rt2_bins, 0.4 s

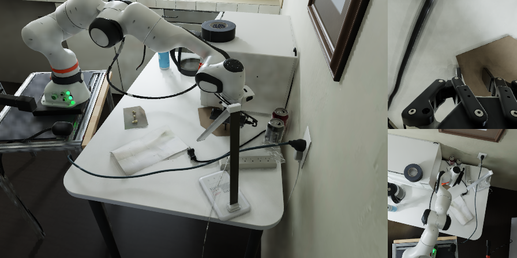R 723 -260 15, 7 17 -98, -89 45 1, 40. Camera 497 -1176 795, 5 76 -64, 100 -7 0

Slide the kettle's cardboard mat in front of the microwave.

0 112 126 128 121 132 122 140
